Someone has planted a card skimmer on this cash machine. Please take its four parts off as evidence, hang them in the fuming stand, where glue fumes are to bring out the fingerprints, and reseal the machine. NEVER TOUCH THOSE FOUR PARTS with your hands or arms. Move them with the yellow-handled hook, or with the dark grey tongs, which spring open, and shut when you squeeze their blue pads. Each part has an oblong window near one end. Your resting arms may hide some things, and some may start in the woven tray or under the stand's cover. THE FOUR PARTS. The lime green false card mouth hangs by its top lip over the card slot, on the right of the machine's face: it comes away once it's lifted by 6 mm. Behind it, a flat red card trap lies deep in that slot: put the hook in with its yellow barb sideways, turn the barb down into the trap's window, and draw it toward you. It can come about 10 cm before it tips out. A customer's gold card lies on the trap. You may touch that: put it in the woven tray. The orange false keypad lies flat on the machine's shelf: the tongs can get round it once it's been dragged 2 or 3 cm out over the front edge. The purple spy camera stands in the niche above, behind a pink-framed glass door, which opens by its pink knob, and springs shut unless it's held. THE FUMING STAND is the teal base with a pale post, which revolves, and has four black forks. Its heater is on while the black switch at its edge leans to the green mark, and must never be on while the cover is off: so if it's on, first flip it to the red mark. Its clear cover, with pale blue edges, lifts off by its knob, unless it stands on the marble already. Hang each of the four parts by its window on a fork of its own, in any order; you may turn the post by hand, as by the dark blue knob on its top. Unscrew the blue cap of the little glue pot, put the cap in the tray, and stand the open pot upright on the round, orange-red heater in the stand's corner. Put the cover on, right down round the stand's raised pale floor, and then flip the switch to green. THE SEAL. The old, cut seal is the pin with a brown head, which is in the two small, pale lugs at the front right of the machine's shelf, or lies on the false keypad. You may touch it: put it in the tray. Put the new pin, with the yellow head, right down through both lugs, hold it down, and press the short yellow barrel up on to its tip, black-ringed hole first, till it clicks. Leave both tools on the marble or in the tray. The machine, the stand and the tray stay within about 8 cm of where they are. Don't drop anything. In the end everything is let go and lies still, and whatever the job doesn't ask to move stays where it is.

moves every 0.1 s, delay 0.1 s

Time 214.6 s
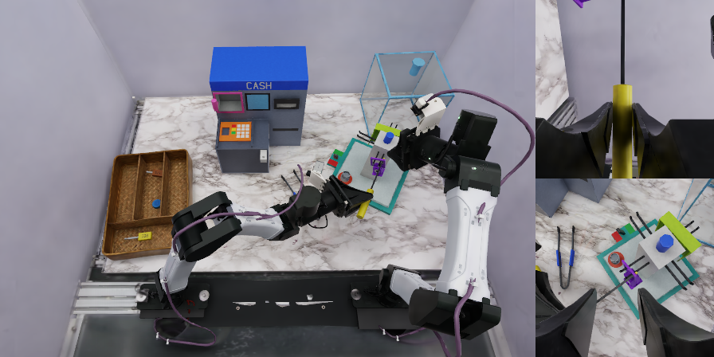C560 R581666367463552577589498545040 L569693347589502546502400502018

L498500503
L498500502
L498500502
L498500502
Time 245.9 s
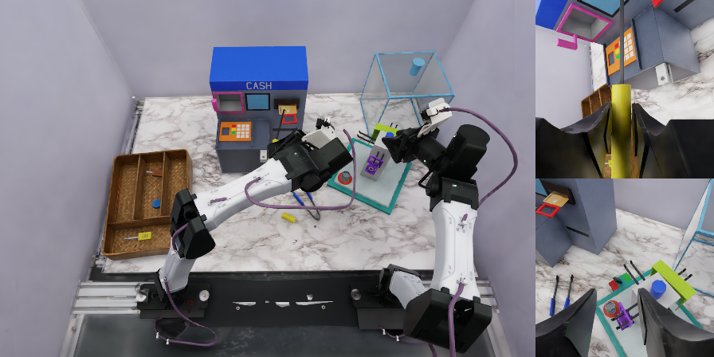C560 R580665378456520588589499545040 L503678374473539588564576486018

L460509503497498498490
L461517504496498498490
L474519504495500500490
L475523506493499500490
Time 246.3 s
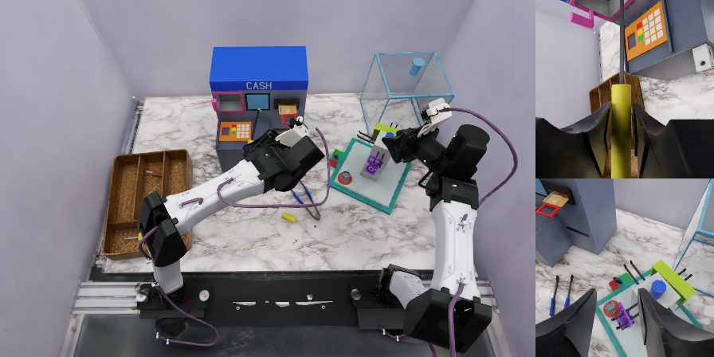C560 R580665378456520588589499545040 L487678374468539586565576490018

L475524508492499500490
L469527509491498501490
L476523507492499501490
L480519506493500500490
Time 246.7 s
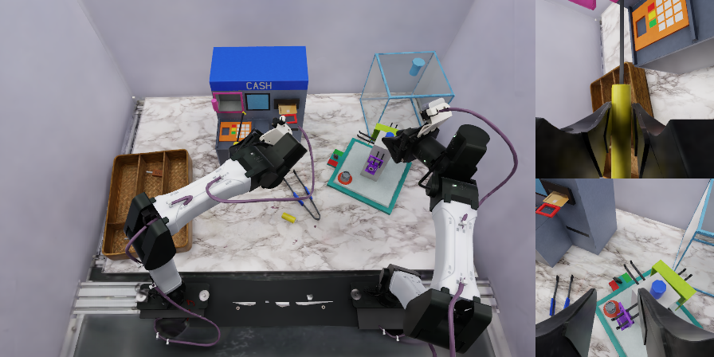C560 R580665378456520588589499545040 L477683377462541583564576492018

L487518505494501500490
L487520504493501500490
L487519504493501501490
L488517504493500500490
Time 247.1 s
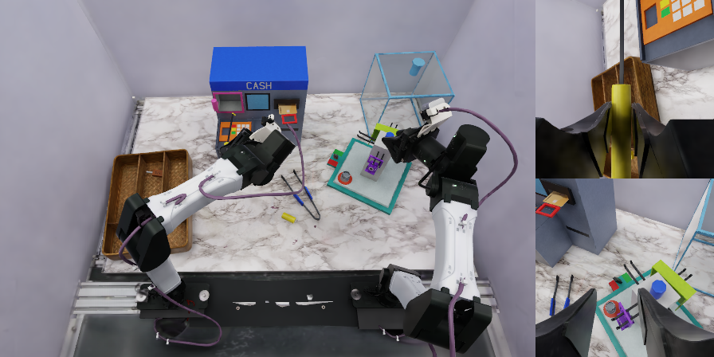C560 R580665378456520588589499545040 L471685378460542581565576492018

L491516502494501500490
L494514502494502500490
L494515501494502500490
L494515502494502500490
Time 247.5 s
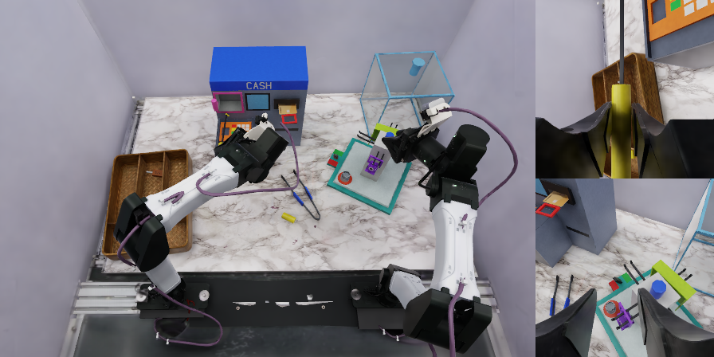C560 R580665378456520588589499545040 L468687379457543579564576493018

L493515502494502500490
L496514501494502500490
L499512500494503500490
L502511499495503500490
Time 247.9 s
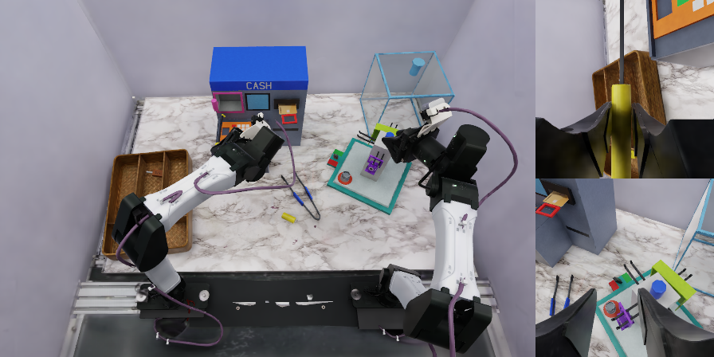C560 R580665378456520588589499545040 L465688380456544578564576493018

L502511499495503500490
L502511499495503500490
L502511499495503500490
L502510499495503500490
L501507499496502500490
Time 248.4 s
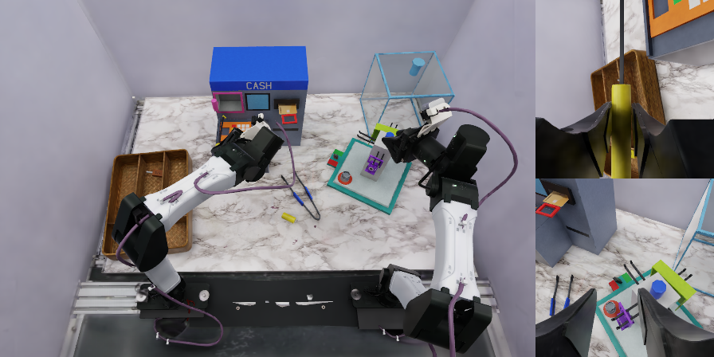C560 R580665378456520588589499545040 L466689380457546578564576491018

L501504500
hold
hold
hold
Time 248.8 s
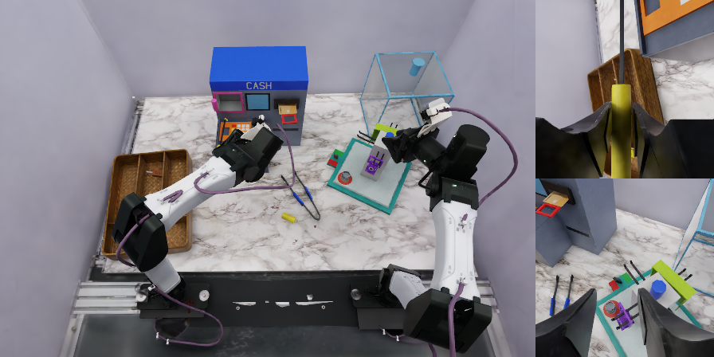C560 R580665378456520588589499545040 L466690380459548577565575488018

hold
L499507498
L499514496
L499520495
L500521495
L502518496503499498490
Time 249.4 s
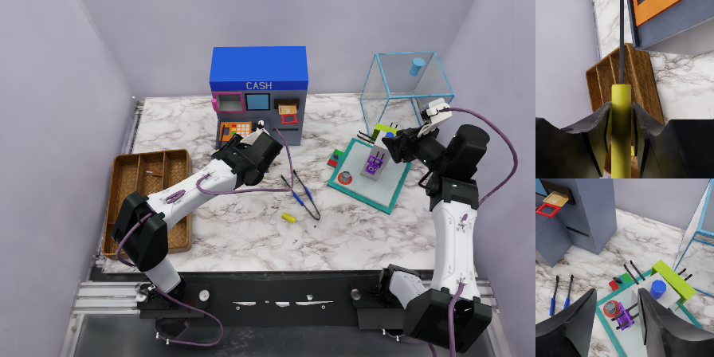C560 R580665378456520588589499545040 L465695378457549576562577485018

L503517496504499497490
L503509498504499497490
L504502499505499497490
L505499499503499497490
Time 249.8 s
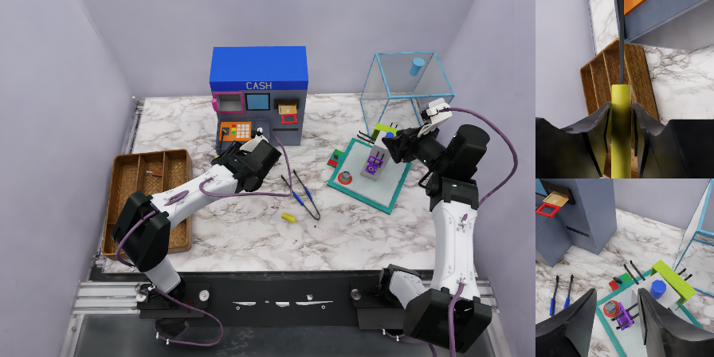C560 R580665378456520588589499545040 L464701377456549576562577486018

L504499499503500498490
L504499498503500498490
L504499498503500498490
L504498498
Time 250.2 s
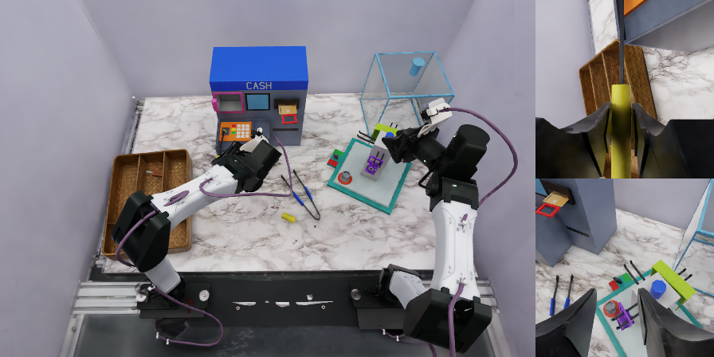C560 R580665378456520588589499545040 L464701377457549576563576487018

L503498499
L501497496
L499498493
L498498489
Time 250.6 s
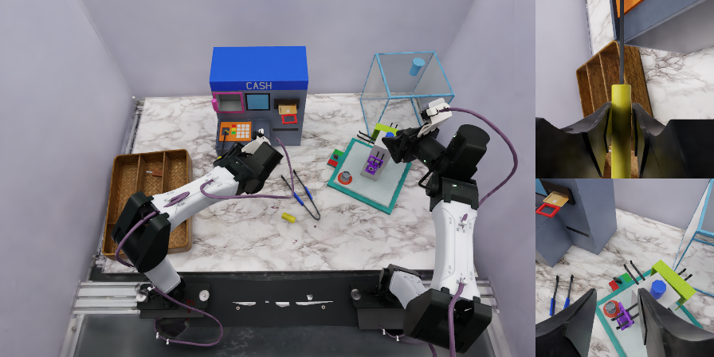C560 R580665378456520588589499545040 L465701377458549577564575487018

L497498487
L496498486
L495499485499498503490
L494500485499498504490
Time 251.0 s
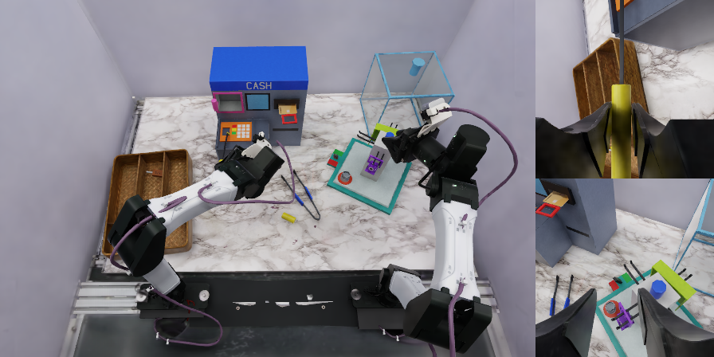C560 R580665378456520588589499545040 L467701373460549578566574488018

L493500485499498504490
L492499485499498504490
L492499484499499504490
L492499484499499504490
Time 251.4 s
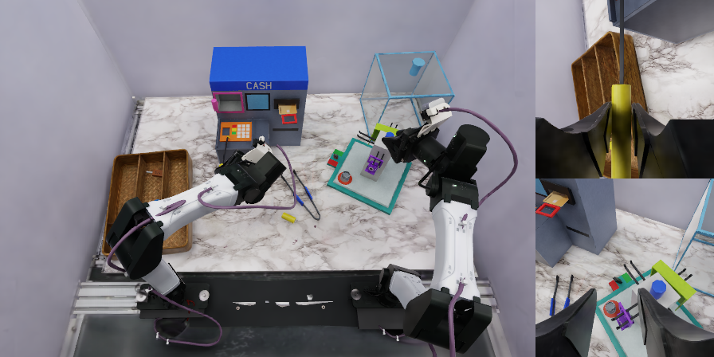C560 R580665378456520588589499545040 L467701370460549578567573488018

L492500484499499504490
L492499488499498504490
L492499490499498505490
L492499490499498505490
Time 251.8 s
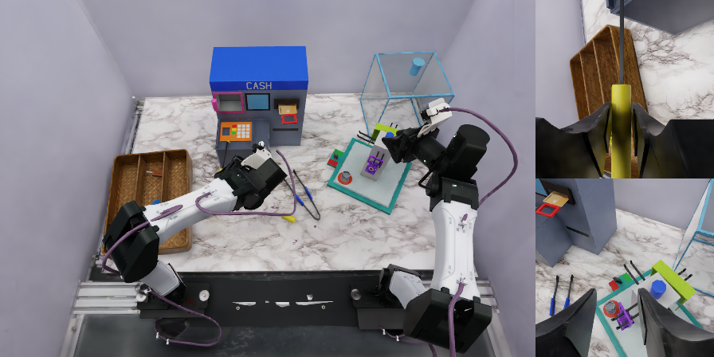C560 R580665378456520588589499545040 L467701366461550577567573488018

L493498490500499505490
L493498489500499505490
L493498489500499505490
L492498490500498504490
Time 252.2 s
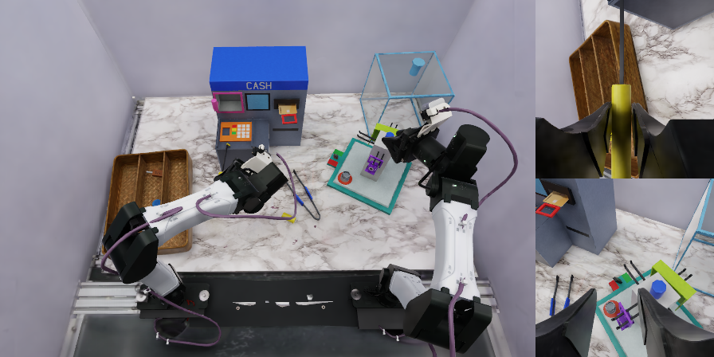C560 R580665378456520588589499545040 L467701363461550577567573487018

L492498493500498505490
L492498495500498505490
L492497497500499505490
L493497498500499505490
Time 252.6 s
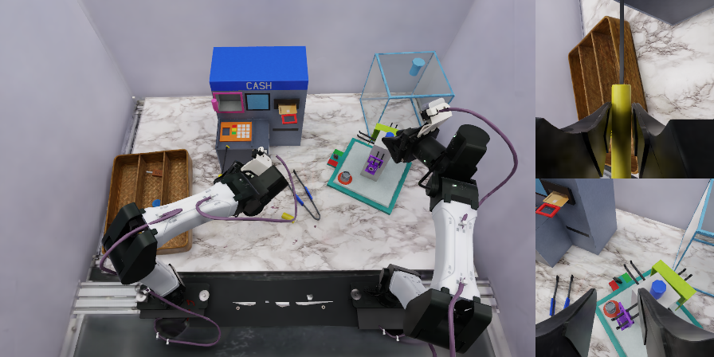C560 R580665378456520588589499545040 L467702362460550577568573488018

L493497498500499505490
L493497499500499505490
L494498499500499505490
L496499499500500503490
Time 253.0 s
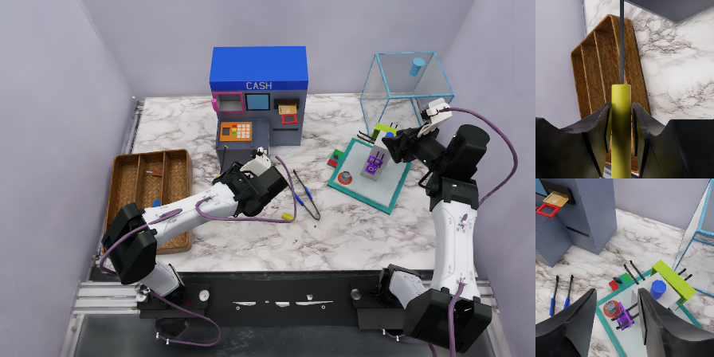C560 R580665378456520588589499545040 L466701361459549577566574488018

L497499500
hold
hold
hold
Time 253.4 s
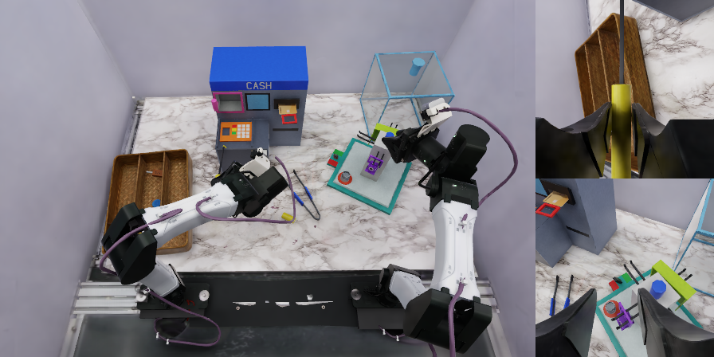C560 R580665378456520588589499545040 L465701361458548577565575489018

L500491502
L500482503
L501476507499500500490
L502470512
L502475521
L500484527
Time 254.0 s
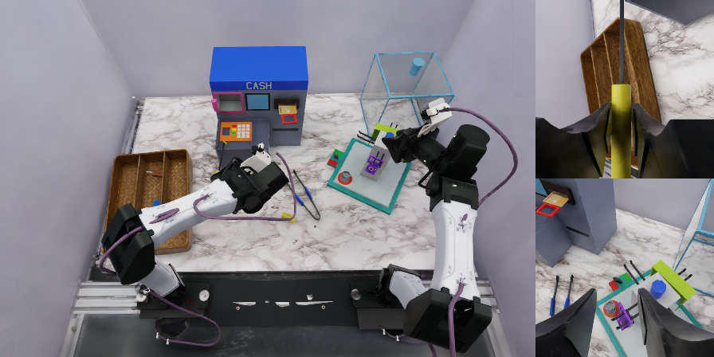C560 R580665378456520588589499545040 L465695363458548577564576488018

L500492533
L505497538
L511501542499502498490
L513505543498503497490
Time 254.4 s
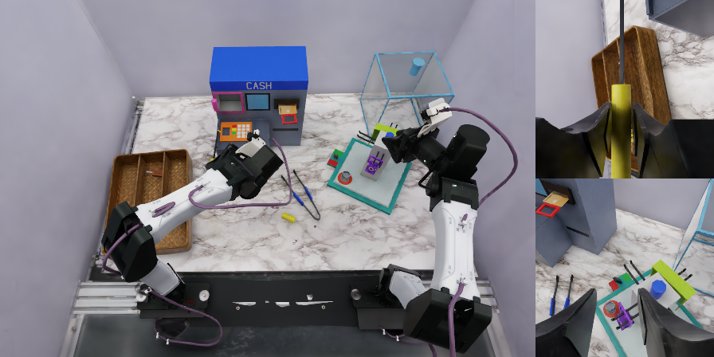C560 R580665378456520588589499545040 L462691370454546576562578491018

L514509536498503496490
L514512529499504495490
L514517519499504495490
L514521514499504495490
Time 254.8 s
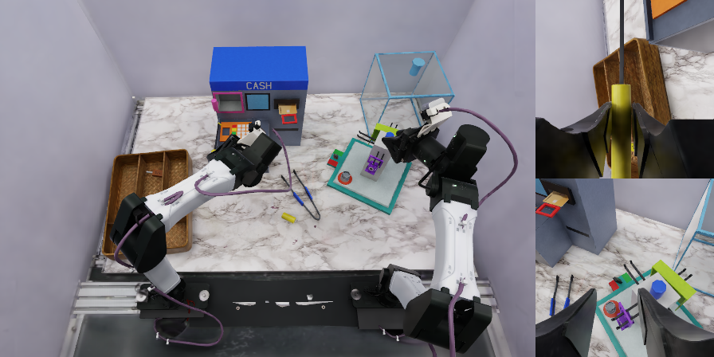C560 R580665378456520588589499545040 L462693378454546576561579490018

L512527509499503496490
L510531506497502497490
L510527502497502496490
L509521500498502496490
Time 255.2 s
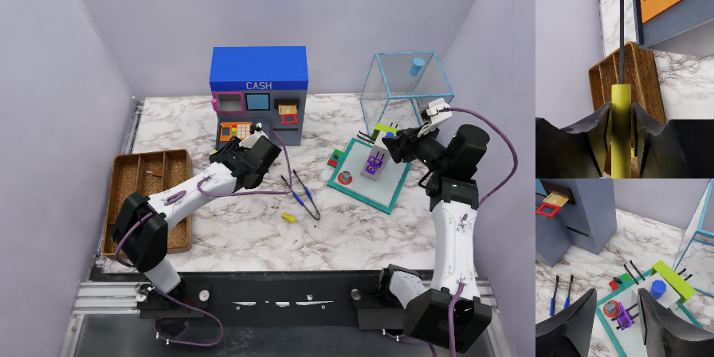C560 R580665378456520588589499545040 L463697378454545577561578490018

L509517497499502495490
L510515495499502495490
L511510497500502494490
L510506500501501493490
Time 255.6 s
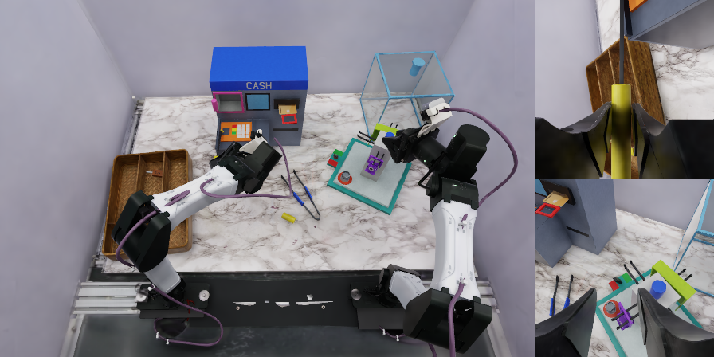C560 R580665378456520588589499545040 L463700376454546576560579488018

L508504501501501494490
L508504502501501494490
L508504502501501494490
L508503502501501494490
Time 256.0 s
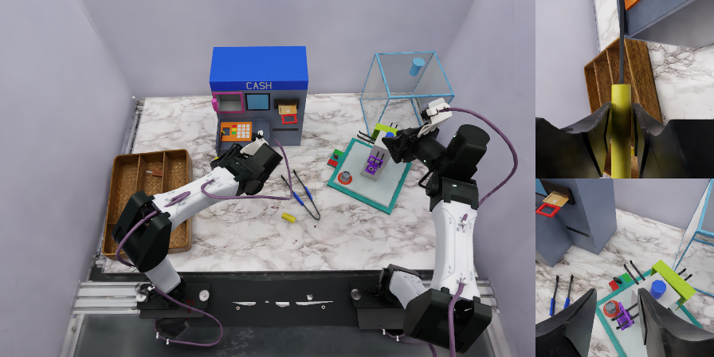C560 R580665378456520588589499545040 L463701376454546576560579488018

L507503502500501494490
L506503502500501495490
L505502501500501497490
L503501501
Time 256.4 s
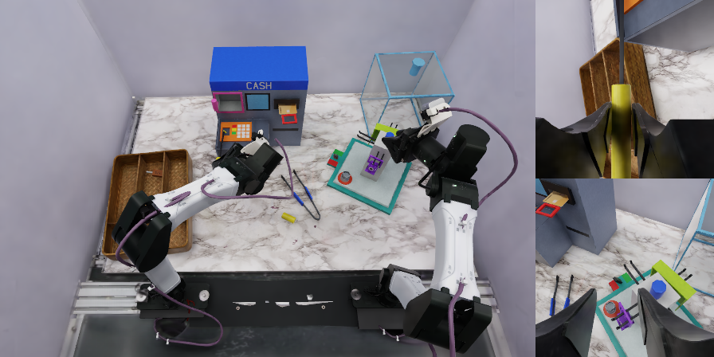C560 R580665378456520588589499545040 L464702377456547576563577489018

L502501497
L501501493
L500501490
L498501488
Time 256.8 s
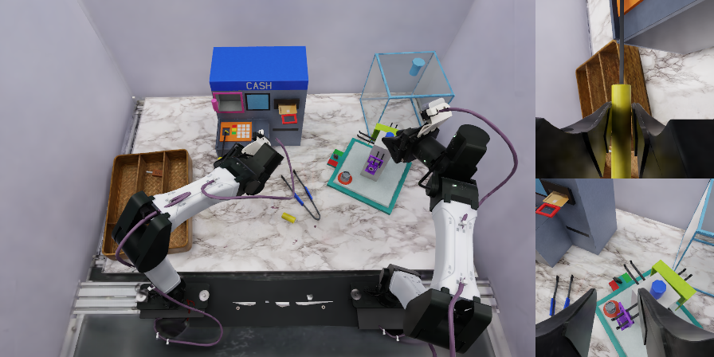C560 R580665378456520588589499545040 L466702376458548577565575489018

L496500487
L495500486498499502490
L495500486498499503490
L495500486498499503490
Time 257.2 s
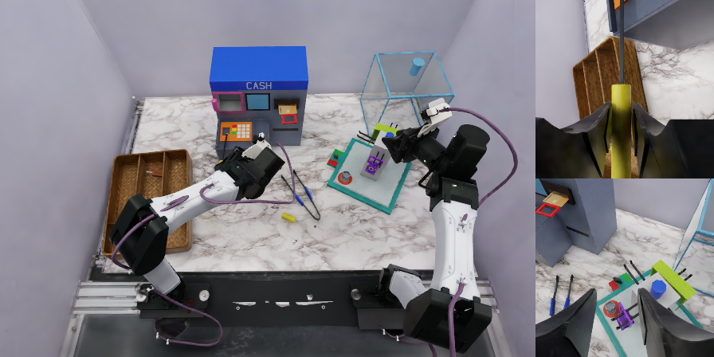C560 R580665378456520588589499545040 L466702374459548577566574489018

L496500485498500503490
L496500485498500504490
L495500485499500504490
L495500485499500504490
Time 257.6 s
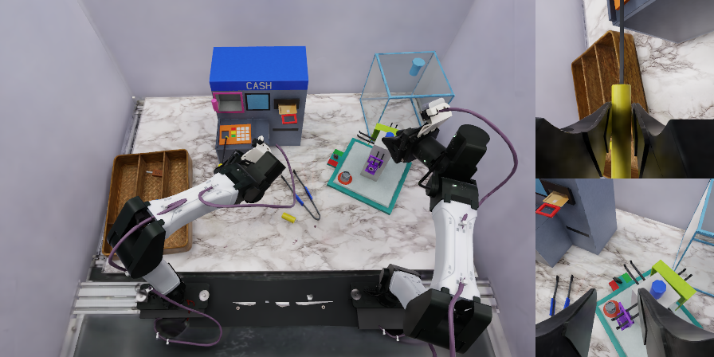C560 R580665378456520588589499545040 L466702370459549577567574489018

L495500485499500504490
L495499485498500504490
L496499486498499504490
L495499487498499504490
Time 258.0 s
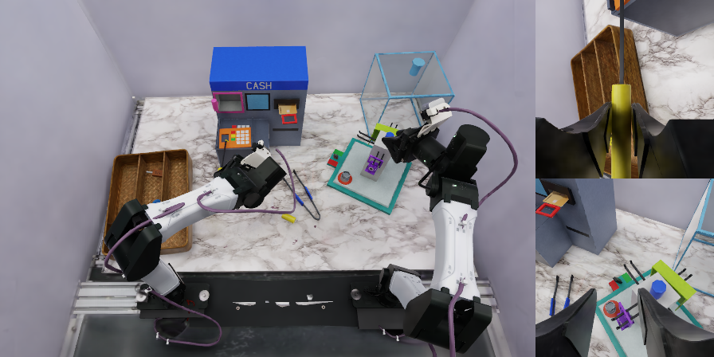C560 R580665378456520588589499545040 L466702367459549577567574488018

L495499489499500504490
L495498489498500505490
L495498488498500505490
L495498490499500504490
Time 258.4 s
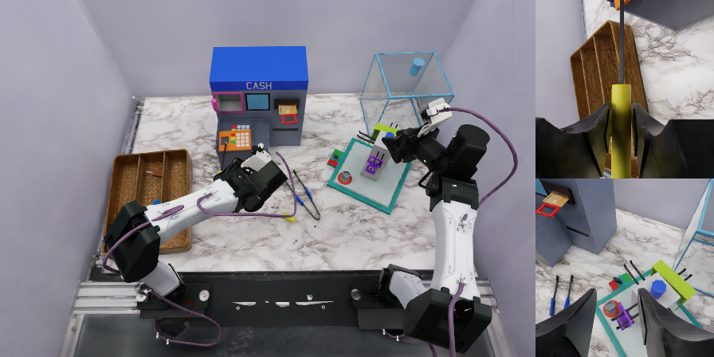C560 R580665378456520588589499545040 L466702365459549577567574489018

L495498493499500504490
L494498495499500504490
L495498496499500504490
L495499497499500504490
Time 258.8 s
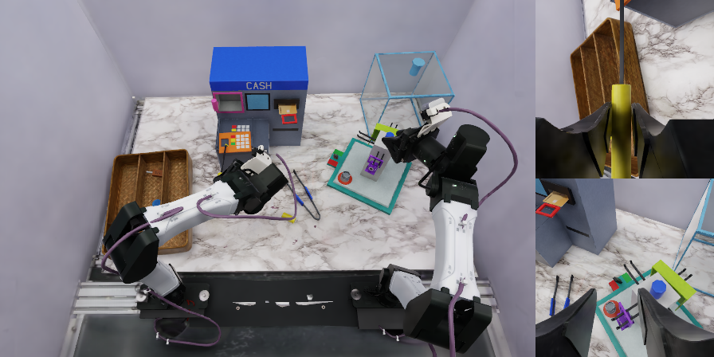C560 R580665378456520588589499545040 L466701363459549577567574488018

L495499497499500504490
L495499497499499504490
L495499498499499504490
L496499499499499503490
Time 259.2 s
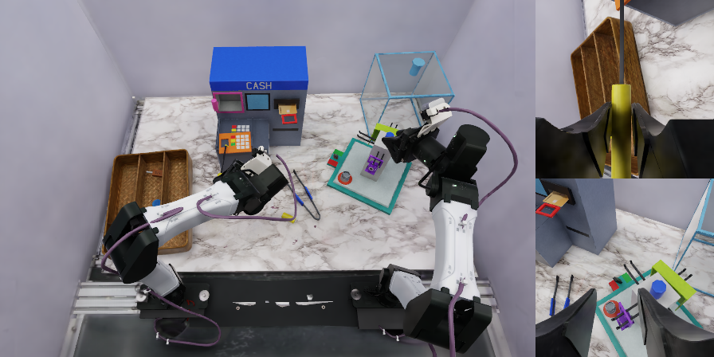C560 R580665378456520588589499545040 L466701363459549577566574488018

L497499500
L498499501
hold
hold
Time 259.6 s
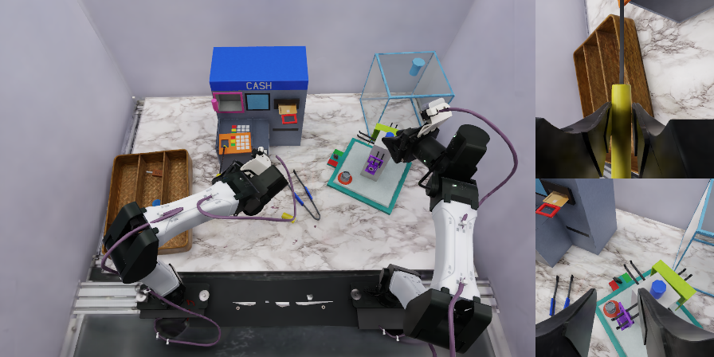C560 R580665378456520588589499545040 L465701362458549576565575488018

hold
L501500502
L501500502
L501500502
L502500502
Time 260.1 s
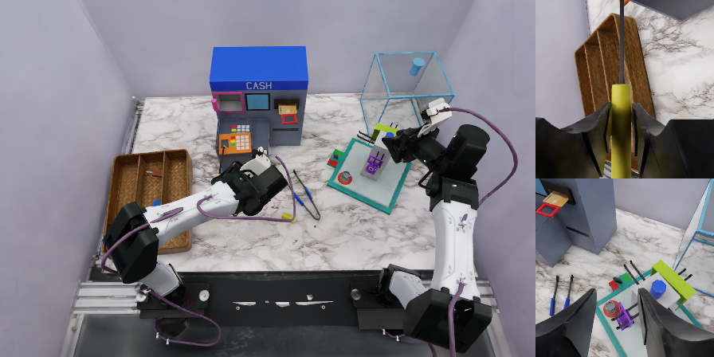C560 R580665378456520588589499545040 L465701362457549576564576488018

L502500502
L503500501
L502500501
hold
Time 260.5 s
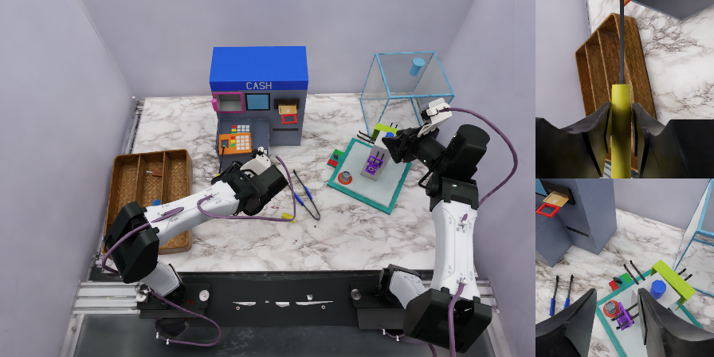C560 R580665378456520588589499545040 L465701362457549576564576487018

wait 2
L500496502
L500491503
L500488503
L499487502
L497488501
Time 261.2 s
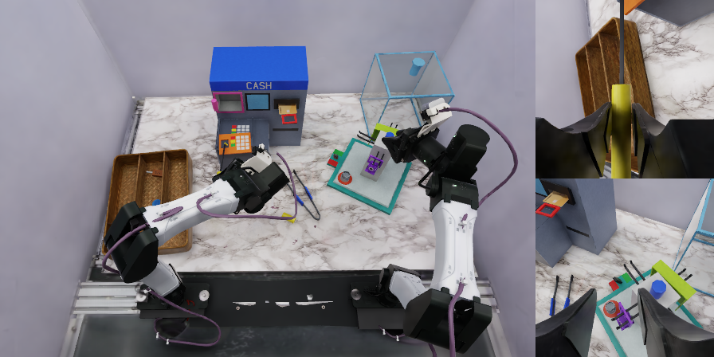C560 R580665378456520588589499545040 L466699363458548577565575489018

L496489500
L496487498
L496486496499501501490
L496484493
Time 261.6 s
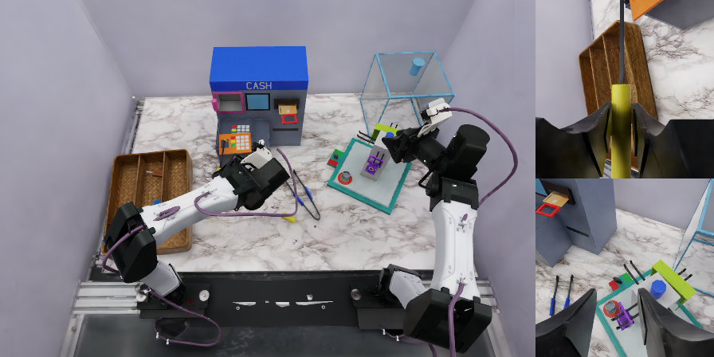C560 R580665378456520588589499545040 L466695363458548577566575489018

L496482491499501500490
L496484477501501494490
L497487463503502487490
L497491460504502485490
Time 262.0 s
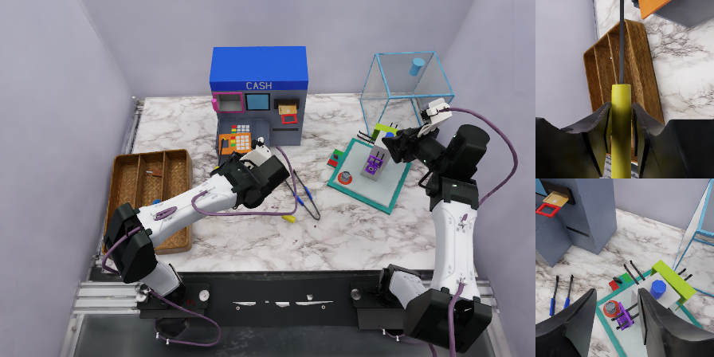C560 R580665378456520588589499545040 L466692362458549577566574489018

L495500454504501481490
L493510453503499480490
L494516459501499483490
R487500508498502500509 L495521469501499483490
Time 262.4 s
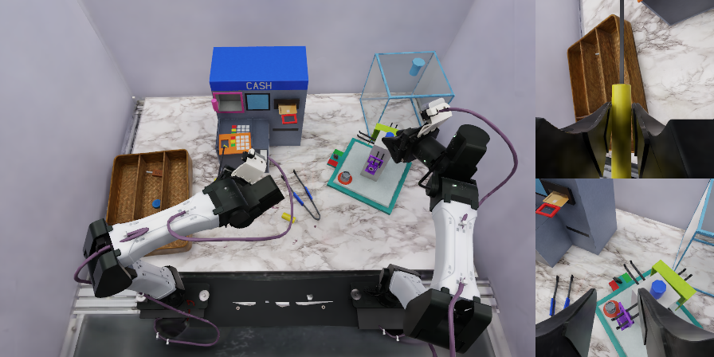C560 R580665378456520588589499545040 L467689350470550581578562490018

R474500515496504500509 L494526479501497482490
R467499520495506500507 L495529484501497482490
R466495524495509500510 L501532491501497481490
R473492526496513500510 L505534497502498479490
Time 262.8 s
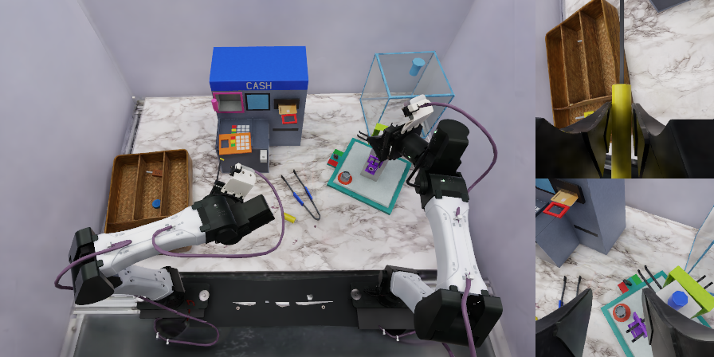C560 R570667381455524586589501547050 L465695343475553581586551493018

R476491525496515500507 L506535501502498480490
R475493526495515500508 L506539506502498479490
R475493526495515500507 L508541512502497478490
R475493526495515500512 L509543515502497477490
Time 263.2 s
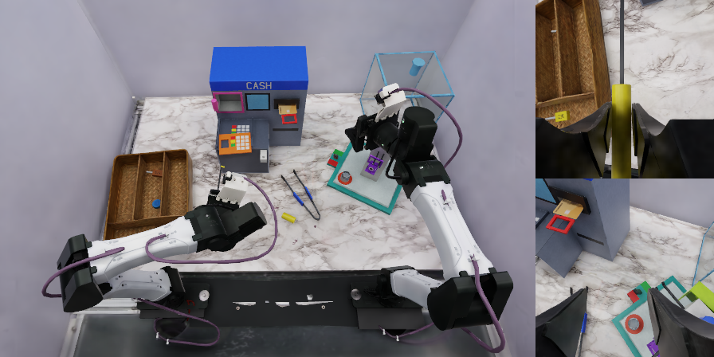C560 R559667388460529587591502541062 L465705343481555581593537496018

R476495524495515500507 L511542517503499478490
R480495521496514500509 L513537517503500479490
R483495519496513500505 L514533517504501480490
R484495518497512500508 L514529516504502481490
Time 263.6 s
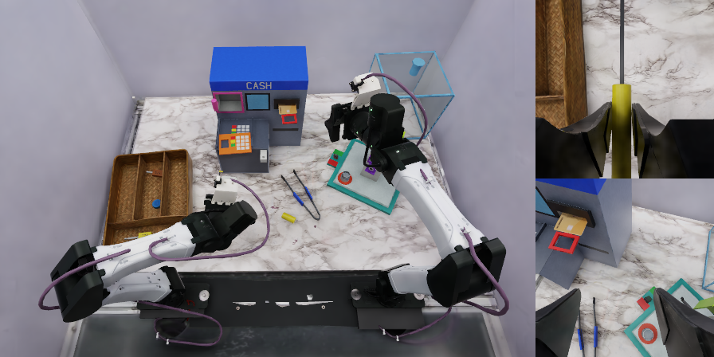C560 R548668396468535588594503533073 L464719347485558580597522502018

R482495517497511500505 L514529515504502482490
R476497519496511500505 L513529513503502485490
R471499522495511500500 L513528512503502487490
R480498517496509500500 L512520508502503490490
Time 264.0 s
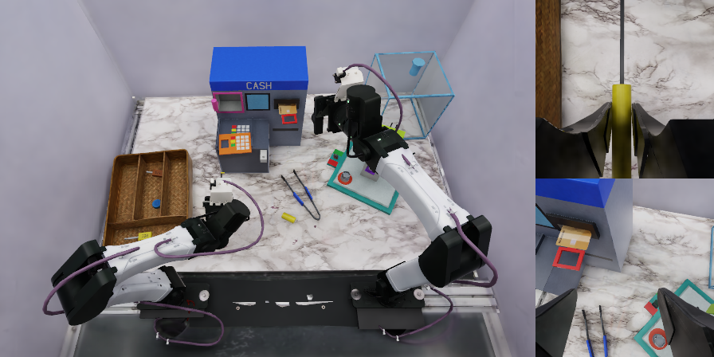C560 R540669401475539589597503526080 L466728351491558581599509505018

R480502517495510499500 L510518506502503492490
R480505517494511498500 L509516505503503493490
R477501518495511499500 L506519504502503494490
R473506518495510498500 L503521501501503496490
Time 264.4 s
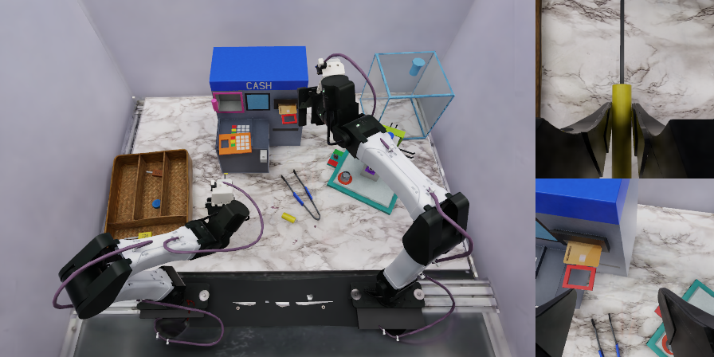C560 R532670408481544588598503519081 L468733353494557582600504505018

R478510515494510497500 L504517501501503496490
R483508514494510497500 L505514501502503496490
R488504510496508498500 L505512501502503497490
R492503506496507498500 L503511500501503497490
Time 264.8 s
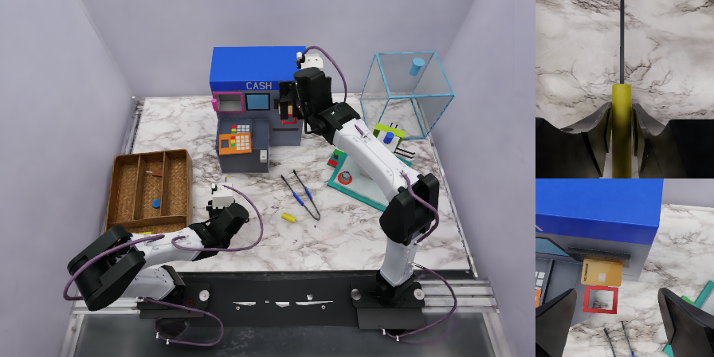C560 R523674414487549586599502514081 L468738353495557582600502505018

R494502504497506498500 L503509500501503498490
R494499505498506499500 L502509499501503498490
R494501504498505499500 L501509498501502498490
R495502502498505498500 L500509498
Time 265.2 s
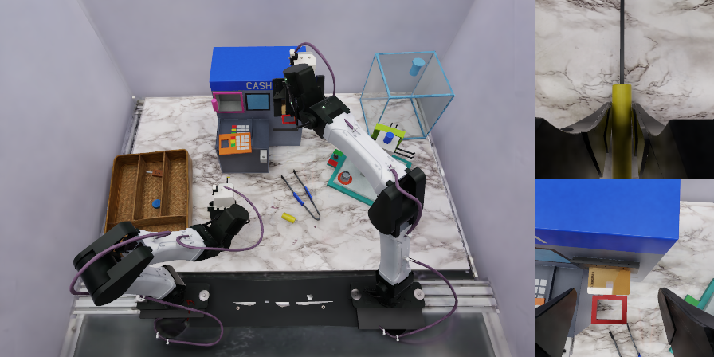C560 R520675417491551585600501510081 L469740354496557582600501504018

R495501502498504498500 L500508498
R495500502498504498500 L501507498
R495500502499504499500 L500508497
R497499501499504499500 L500506497
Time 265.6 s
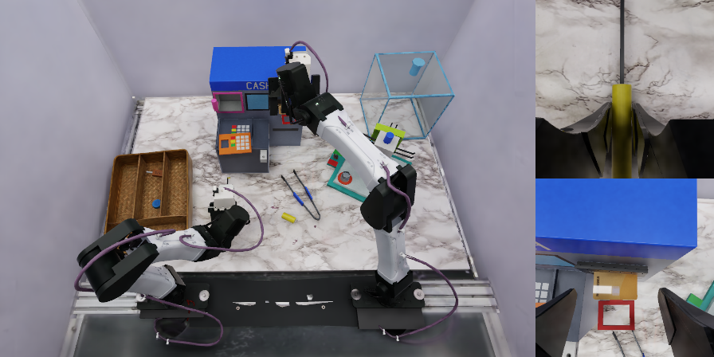C560 R518677418493553584600501508081 L469741354496557582600501504018

R500499499499503499500 L499505497
R501497498500503499500 L499504497
R502496498 L499504497
R501496498 L499504497
